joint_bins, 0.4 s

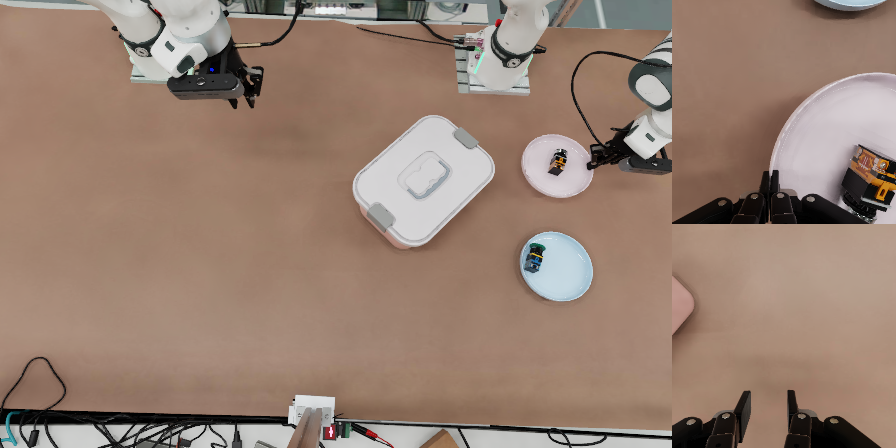R joints 27 -13 15 -124 9 116 38, 362 -165 337, 0 13 -99, -2 -99 -13, 34. L joints 17 -1 14 -152 -12 147 41, 354 720 86, 1 -13 -99, 0 -99 13, 4. Camera 860 33 1052, -31 0 -95, -3 100 1

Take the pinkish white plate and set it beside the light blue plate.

128 128 128 128 128 128 128 97 130 148 122 130 107 144 143 0
